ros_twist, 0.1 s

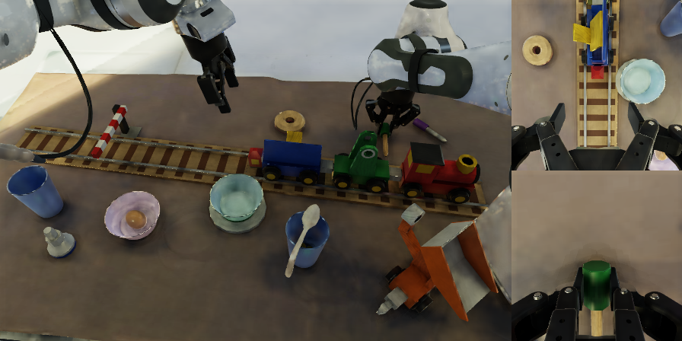R 735 -260 18, -2 1 -100, -11 -99 -1, 24. L 586 123 227, -1 -25 -97, -100 7 -1, 79. Camera 9 2 705, 63 8 -77, 9 -100 -3

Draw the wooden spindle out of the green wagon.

right_twist: {linear: {x: -0.002, y: -0.002, z: -0.005}, angular: {x: 0.05, y: 0.00, z: 0.00}}
right_gripper: {position: 0.000}
left_twist: {linear: {x: 0.000, y: 0.000, z: 0.000}, angular: {x: 0.00, y: 0.00, z: 0.00}}
left_gripper: {position: 0.078}
